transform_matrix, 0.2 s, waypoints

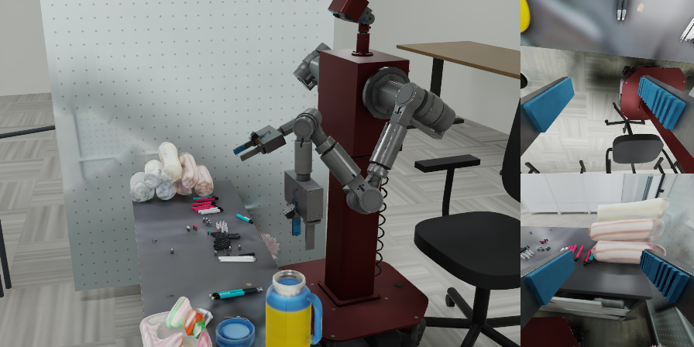R 283 -383 142, 92 0 -39, 0 -100 -2, 74. L 362 388 161, -3 -1 -100, 1 -100 1, 74. Camera 945 1682 855, -32 -88 -34, -94 34 0
right matrix: 0.389 -0.004 0.921 0.283 -0.017 -1.000 0.003 -0.383 0.921 -0.017 -0.389 0.142; gripper: 0.074
left matrix: 1.000 0.007 -0.028 0.362 0.006 -1.000 -0.015 0.388 -0.028 0.015 -0.999 0.161; gripper: 0.074

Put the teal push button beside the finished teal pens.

right matrix: 0.413 -0.005 0.911 0.285 -0.018 -1.000 0.002 -0.381 0.910 -0.017 -0.413 0.140; gripper: 0.034
left matrix: 1.000 -0.009 -0.013 0.364 -0.009 -1.000 -0.022 0.382 -0.013 0.022 -1.000 0.160; gripper: 0.049
